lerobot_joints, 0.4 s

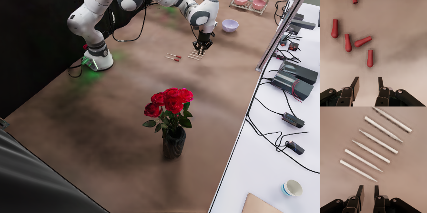R joints 9 45 31 -91 -28 127 -76, 572 -135 71, 1 -1 -100, 80 60 0, 21. L joints 44 4 -58 -153 8 156 80, 407 431 70, 0 1 -100, -98 17 0, 36. Camera 847 -1140 869, -29 48 -83, 86 51 0
{"right_j1.pos": 9.0, "right_j2.pos": 44.6, "right_j3.pos": 30.6, "right_j4.pos": -90.7, "right_j5.pos": -28.1, "right_j6.pos": 127.2, "right_j7.pos": -76.4, "right_grip.pos": 24, "left_j1.pos": 44.4, "left_j2.pos": 4.3, "left_j3.pos": -57.9, "left_j4.pos": -152.9, "left_j5.pos": 8.5, "left_j6.pos": 155.9, "left_j7.pos": 79.6, "left_grip.pos": 41}

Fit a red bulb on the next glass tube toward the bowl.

{"right_j1.pos": 8.9, "right_j2.pos": 45.2, "right_j3.pos": 31.0, "right_j4.pos": -90.3, "right_j5.pos": -28.2, "right_j6.pos": 127.1, "right_j7.pos": -76.4, "right_grip.pos": 24, "left_j1.pos": 44.4, "left_j2.pos": 4.3, "left_j3.pos": -57.9, "left_j4.pos": -152.9, "left_j5.pos": 8.5, "left_j6.pos": 155.9, "left_j7.pos": 79.6, "left_grip.pos": 41}
